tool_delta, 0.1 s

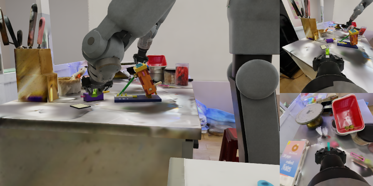R -12 154 1619, -18 83 53, 97 25 -6, 14. L -153 159 866, -25 52 82, 95 -3 31, 19. Camera 236, 0 18 98, 100 0 0

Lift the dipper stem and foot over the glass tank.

R484497474502495511486 L531516491494498498481
